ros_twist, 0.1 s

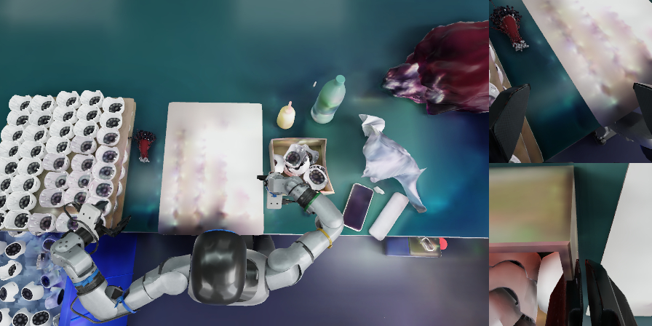R 300 -137 53, 34 0 -94, 1 100 0, 5. L 160 334 223, 68 -43 -59, -49 -87 6, 82. Camera 42 -46 1087, 29 1 -96, 1 -100 -1

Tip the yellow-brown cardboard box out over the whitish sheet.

right_twist: {linear: {x: 0.000, y: 0.004, z: 0.000}, angular: {x: 0.02, y: -0.01, z: 0.03}}
right_gripper: {position: 0.000}
left_twist: {linear: {x: 0.000, y: 0.000, z: 0.000}, angular: {x: 0.00, y: 0.00, z: 0.00}}
left_gripper: {position: 0.082}
